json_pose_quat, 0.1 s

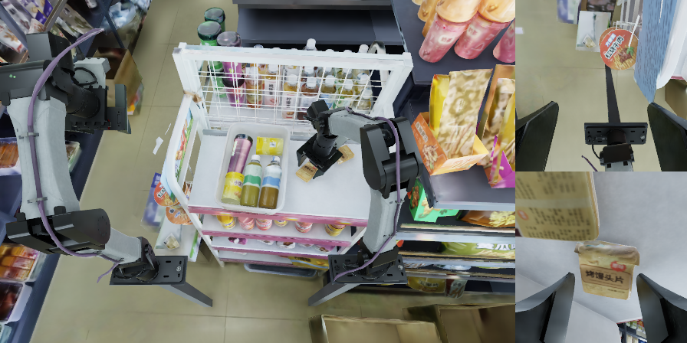R 328 -173 23, 4 5 -100, -72 -70 -6, 61. L 274 352 331, 48 0 -88, -2 -100 -1, 87. Camera -158 -13 898, 48 1 -88, 0 -100 -2
{"right": {"position": [0.328, -0.173, 0.023], "rotation": [0.030, -0.921, 0.389, -0.009], "gripper": 0.061}, "left": {"position": [0.274, 0.352, 0.331], "rotation": [0.001, -0.969, 0.009, -0.247], "gripper": 0.087}}

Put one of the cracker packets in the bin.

{"right": {"position": [0.328, -0.174, 0.019], "rotation": [0.031, -0.916, 0.400, -0.014], "gripper": 0.050}}
